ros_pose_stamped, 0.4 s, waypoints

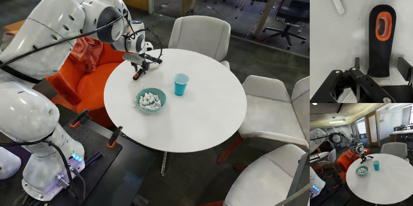R 702 80 18, 0 0 -100, 0 100 0, 65. Camera -67 -420 756, 58 29 -76, 45 -89 0
pose: {position: {x: 0.7017, y: 0.0796, z: 0.0182}, orientation: {x: -0.001, y: -1.000, z: 0.002, w: 0.000}}
gripper: {position: 0.0649}

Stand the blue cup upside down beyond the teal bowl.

pose: {position: {x: 0.6934, y: 0.0785, z: 0.1014}, orientation: {x: 0.041, y: -0.997, z: -0.026, w: -0.061}}
gripper: {position: 0.0645}
